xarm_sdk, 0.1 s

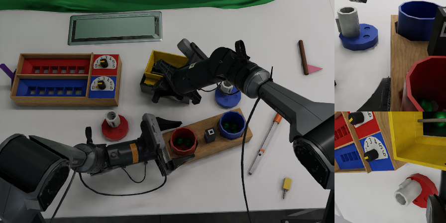R 363 46 123, 14 68 -72, -38 -63 -67, 17. L 242 -6 71, 28 -90 -34, -96 -29 0, 85. Camera -13 15 858, 39 2 -92, -4 -100 -4
right.set_servo_cartesian([363.3, 45.9, 122.6, -136.9, 9.5, -22.0])
right.set_gripper_position(145)
left.set_servo_cartesian([242.2, -5.9, 70.5, -179.4, -70.4, -73.5])
left.set_gripper_position(728)

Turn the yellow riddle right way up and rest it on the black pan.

right.set_servo_cartesian([363.2, 49.7, 105.9, -135.9, 13.8, -22.9])
right.set_gripper_position(27)
left.set_servo_cartesian([242.2, -5.9, 70.4, -179.6, -70.3, -73.4])
left.set_gripper_position(733)
